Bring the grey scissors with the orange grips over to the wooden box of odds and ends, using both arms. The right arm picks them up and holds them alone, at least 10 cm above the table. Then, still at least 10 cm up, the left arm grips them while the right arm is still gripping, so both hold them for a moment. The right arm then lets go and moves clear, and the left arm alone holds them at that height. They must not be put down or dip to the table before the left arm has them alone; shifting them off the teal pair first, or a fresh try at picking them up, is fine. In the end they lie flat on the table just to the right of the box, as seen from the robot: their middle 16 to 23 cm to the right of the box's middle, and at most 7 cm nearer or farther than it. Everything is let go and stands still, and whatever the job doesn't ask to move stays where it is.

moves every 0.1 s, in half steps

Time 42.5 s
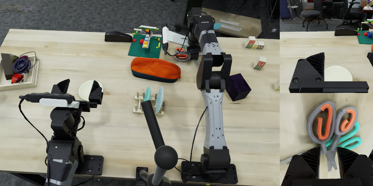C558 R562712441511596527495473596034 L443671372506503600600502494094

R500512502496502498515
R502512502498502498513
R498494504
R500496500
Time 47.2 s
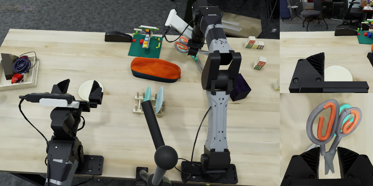C558 R560696434506596528532471590035 L443671372506503600600502494094

R444410469510546540490
R436410469510546540490
R432412461506544540490
R430420457504544540490
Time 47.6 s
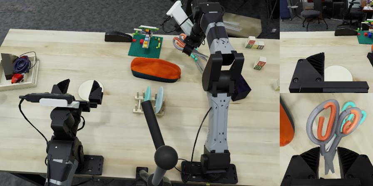C558 R554689427499597526559480578035 L443671372506503600600502494094

R430430455502544540490
R430436453498546538490
R430436451498546538490
R430438451498546536490
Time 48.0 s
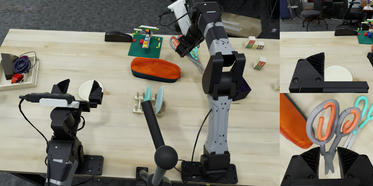C558 R547686419492597521577492563035 L443671372506503600600502494094

R432438451498546536490
R430438451497548532490
R429440447497550530490
R429444445497552526490 L512494493494502506500
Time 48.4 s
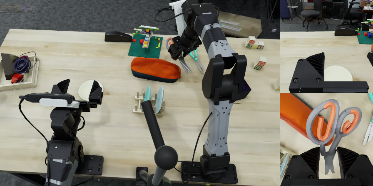C558 R538683411487598518590504543035 L443672372506504600600502494094

R431446445499552524490 L523488485489504515500
R434446449499554524490 L537466472485508525500
R436448451499554522490 L538438466487506533500
R440452451499556522490 L534436462488504537492
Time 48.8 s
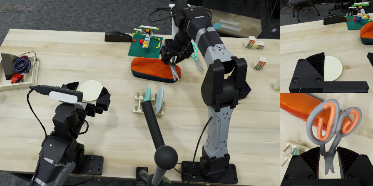C558 R529681402486598516598511518035 L454672367517520596597513480092

R440456451499556520490 L526444463486502539492
R442456449499556520490 L516450465488498537493
R442456451499556518490 L515448467490498535500
R446458450499558518490 L517450469489500529495
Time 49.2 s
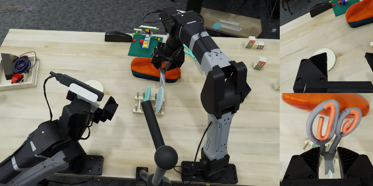C558 R521679394485598515599516495035 L462670359522537590589531465084

R446460450499558516490 L521448471491500522500
R448462450499558516490 L531450471491504516495
R448464450499558516490 L541456470491508512500
R450464450499558516490 L549462472488512509495
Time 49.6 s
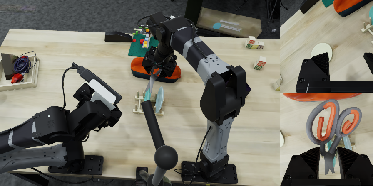C558 R512678383485598513592519465035 L469667351522553582574545451077

R452466450499560516490 L555470471488516509500
R452466450499560514490 L557488483486522509495
R452468452499558514490 L560506493482526511500
R469470469503544512490 L544506496486522509500
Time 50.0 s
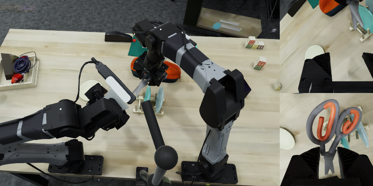C558 R503677375485598513579519442035 L478668349526561575565546440072

R475472471502534510490 L530506507492516506500
R477470473504526508490 L523504517498510498500
R475470469504520508490 L517506523500506498500
R479472473504516508490 L509518518500506504500
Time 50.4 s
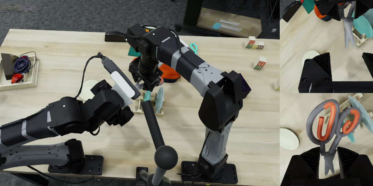C558 R499677371486598513572519433035 L482667352530561573564544437072

R491472484506512508490 L505528514498506508500
R500472492506508506490 L505528512498504508500
R502472496508504506490 L505526512498504508500
R500472496508502506490 L503524512498504506500
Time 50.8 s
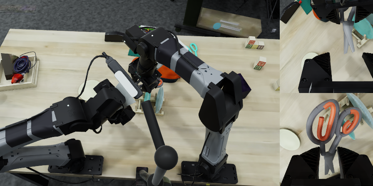C558 R498677370486598513568519429035 L483670354530562572562545436072

R500472496508500506490 L503524512
R498472496508500506490 L503522512
R498476498506498506490 L502520510
R498486500 L498516506
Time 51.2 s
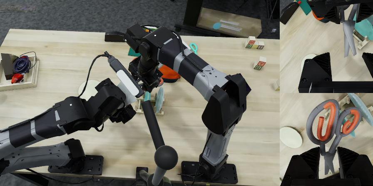C558 R499674369484597516568522430035 L484672356530562572562545435072

R498496502 L498514502
L498512500
L498510502
L498508502
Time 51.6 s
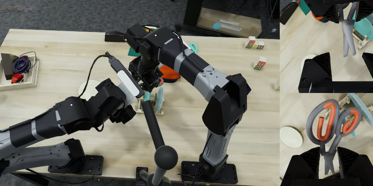C558 R499674369484597516568523430035 L484673356530563572561545435072

L498506502
L498506500
hold
hold
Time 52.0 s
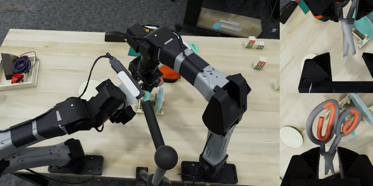C558 R499674369484597516568523430035 L483674356530563572560546435072

hold
hold
L506500502500500500487
L512502503498502500487
